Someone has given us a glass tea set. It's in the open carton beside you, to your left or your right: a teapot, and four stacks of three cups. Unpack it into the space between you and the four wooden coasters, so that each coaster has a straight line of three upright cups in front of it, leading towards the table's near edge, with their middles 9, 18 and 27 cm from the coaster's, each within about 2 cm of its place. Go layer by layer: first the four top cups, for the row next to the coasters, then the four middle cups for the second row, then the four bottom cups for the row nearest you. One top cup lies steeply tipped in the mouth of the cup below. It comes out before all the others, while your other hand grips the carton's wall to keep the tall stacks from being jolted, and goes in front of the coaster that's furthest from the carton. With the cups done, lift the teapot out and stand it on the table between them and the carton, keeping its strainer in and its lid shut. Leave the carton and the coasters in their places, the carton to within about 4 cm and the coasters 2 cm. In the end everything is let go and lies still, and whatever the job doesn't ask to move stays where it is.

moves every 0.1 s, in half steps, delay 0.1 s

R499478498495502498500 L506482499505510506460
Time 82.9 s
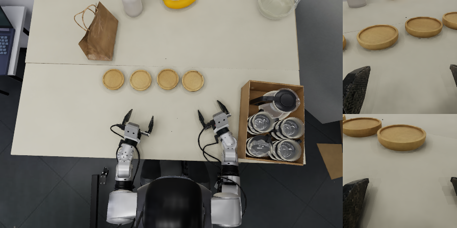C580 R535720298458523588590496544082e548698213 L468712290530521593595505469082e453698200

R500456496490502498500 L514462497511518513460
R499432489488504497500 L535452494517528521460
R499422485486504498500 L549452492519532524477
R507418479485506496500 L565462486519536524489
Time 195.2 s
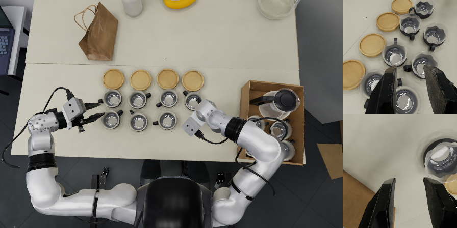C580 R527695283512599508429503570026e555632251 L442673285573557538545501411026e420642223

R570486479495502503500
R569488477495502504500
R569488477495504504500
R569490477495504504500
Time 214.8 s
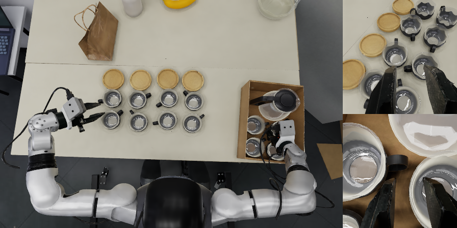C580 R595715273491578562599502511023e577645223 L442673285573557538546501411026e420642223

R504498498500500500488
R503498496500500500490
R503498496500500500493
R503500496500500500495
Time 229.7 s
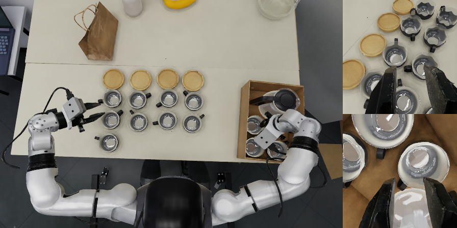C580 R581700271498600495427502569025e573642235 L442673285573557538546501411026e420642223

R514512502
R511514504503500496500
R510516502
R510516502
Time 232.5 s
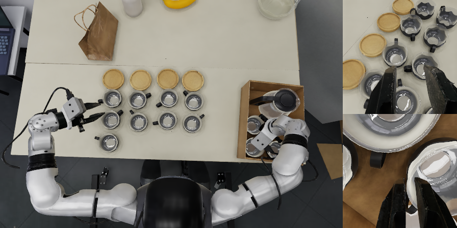C580 R584715271502600498426503567005e573648238 L442673285573557538546501411026e420642223

hold
hold
hold
R504480498501502497504
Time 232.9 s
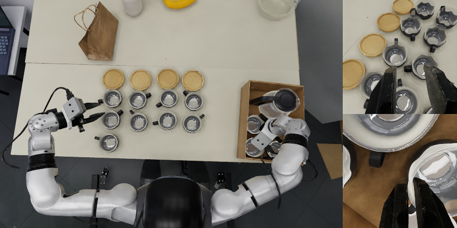C580 R584715271501600498426502567004e572648238 L442673285573557538546501411026e420642223

R504460498
R501436497
R500428496
R502422490504500503500
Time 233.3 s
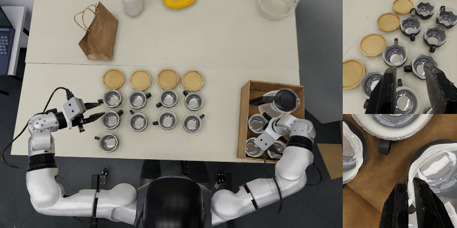C580 R586708271504600499427503568004e573645236 L442673285573557538546501411026e420642223

R504422489
R497422488504500500500
R486424489
R467434487503498501500
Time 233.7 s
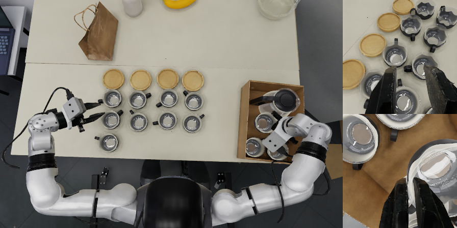C580 R587693269505600502427502568004e574639231 L442673285573557538546501411026e420642223

R445448491
R427466496
R416482496497494504500
R409494500495494504500
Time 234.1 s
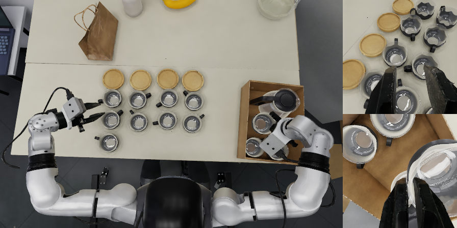C580 R579684268505600504427501568004e575636224 L442673285573557538546501411026e420642223

R408498503497494504500
R409502504497494504500
R409504504497494504500
R409506504497494504500
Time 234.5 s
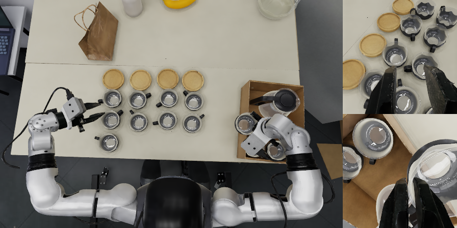C580 R565685268504600501425502566004e575635223 L442673285573557538546501411026e420642223

R410506502499494503500
R411508499499494503500
R411508496
R413508495499496503500
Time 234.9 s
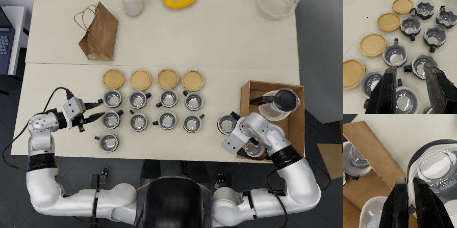C580 R550687268503600499423503563004e573634228 L442673285573557538546501411026e420642223

R412508494499496503500
R413510491497496504500e463474547
R415508490e458474547
R421514483496500502500
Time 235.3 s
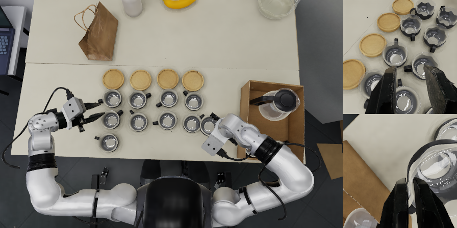C580 R535688267502600498420503560004e568631237 L442673285573557538546501411026e420642223

R422516482496500500500
R417512485
R419510484499500503500
R419510484
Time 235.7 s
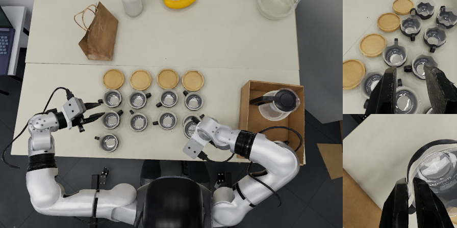C580 R521692264504600496419506559004e558628246 L442673285573557538546501411026e420642223

R419508484501500502500
R421510483
R421510485501500502500
R420510486
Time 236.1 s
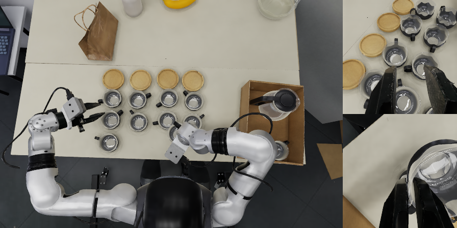C580 R507694261504600495418506557004e545628253 L442673285573557538546501411026e420642223

R420512486
R420512486502502504500
R419512488503502505500
R419514488
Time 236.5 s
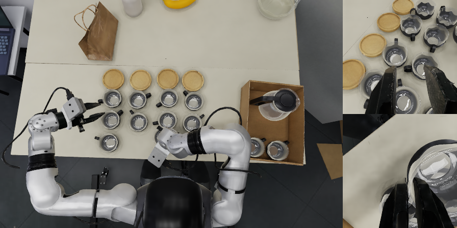C580 R494698258505600496418506556004e531630257 L442673285573557538546501411026e420642223

R419514488
R420516492504504505500
R424518490
R447510497504504505500
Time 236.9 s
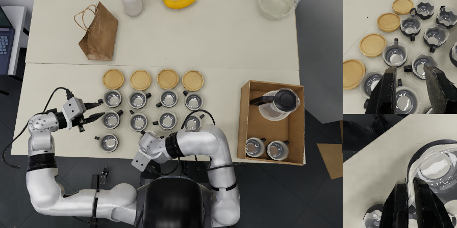C580 R480702255504600497417505556004e518635256 L442673285573557538546501411026e420642223

R457512499
R463514498
R462518494
R470514501
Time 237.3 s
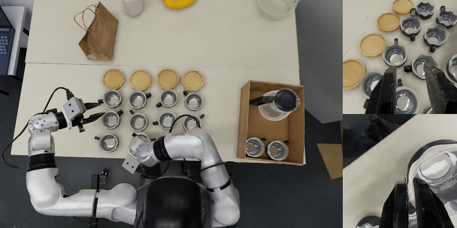C580 R473705253503600497418504557004e511638255 L442673285573557538546501411026e420642223

R481508502
R487508504
R490510503
R491514500
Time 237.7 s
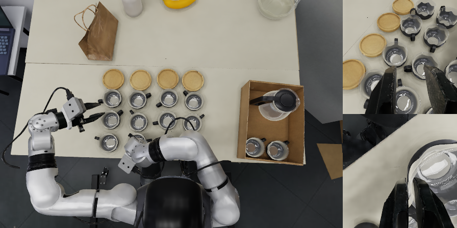C580 R469707253503600498418503558004e508641253 L442673285573557538546501411026e420642223

R492512502
R491514500503498501500
R490512503
R493508504
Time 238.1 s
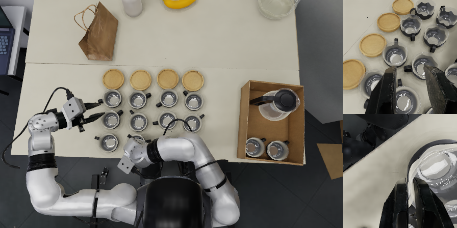C580 R468710253503600498418504557004e506643253 L442673285573557538546501411026e420642223

R495502504
hold
hold
hold
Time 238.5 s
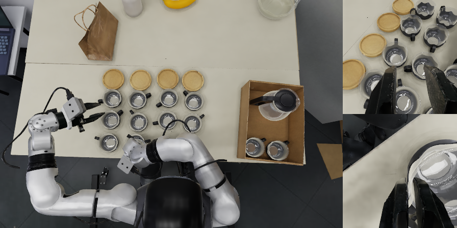C580 R468711253503600499418503557004e506644253 L442673285573557538546501411026e420642223

R498510501
R497520499
R497524499
R497522499
R499516503
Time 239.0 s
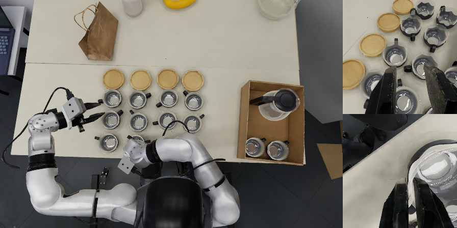C580 R467714252502600498418503557004e505646253 L442673285573557538546501411026e420642223

R498512501
R498506501
hold
R502502499500500500523
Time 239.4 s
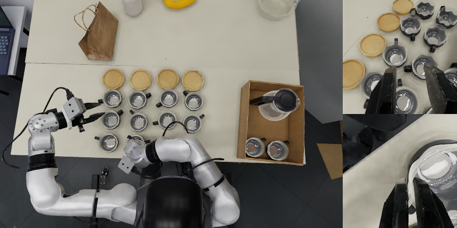C580 R467716253502600499418502557004e505648252 L442673285573557538546501411026e420642223

R502502499500500500523
R502502499500500500515
hold
hold
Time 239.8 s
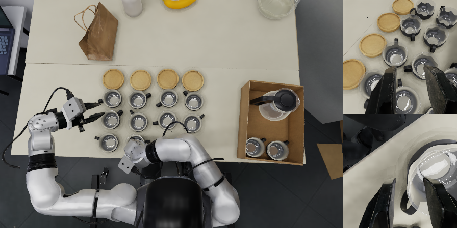C580 R467716253502600499418502557025e505648252 L442673285573557538546501411026e420642223

hold
hold
R502474499
R503448501
R519434502495504503500
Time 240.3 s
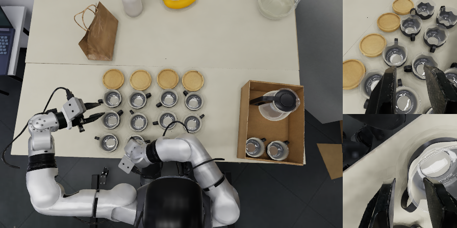C580 R467714254502600500418501557025e506646253 L442673285573557538546501411026e420642223

R536438500491508504500
R558452505491510504500
R565462506493508504500
R571474508493506504500
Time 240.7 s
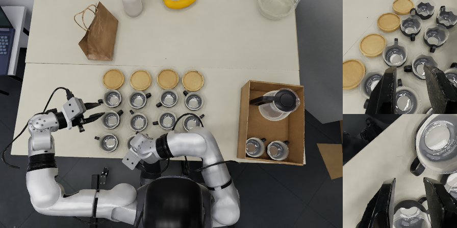C580 R475704257500600498422501562025e515638256 L442673285573557538546501411026e420642223

R572480507491506504500
R574486506491506504500
R578488509493506504500
R576490505493506504500
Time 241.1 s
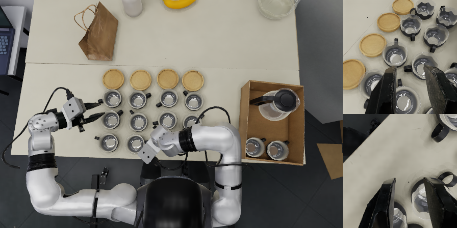C580 R489700260497600494426502567025e530635258 L442673285573557538546501411026e420642223

R577490507493506504500
R576492505493506504500
R575492503495504503500
R576490505495506503500
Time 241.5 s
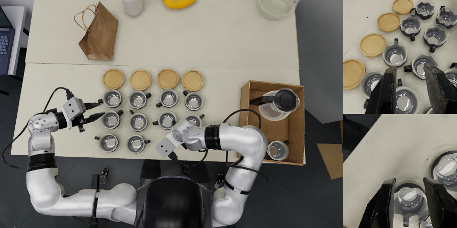C580 R503698263493599491432502573025e546633255 L442673285573557538546501411026e420642223

R575490503495506503500
R578490504495508504500
R576490501495506504500
R576490501497506504500
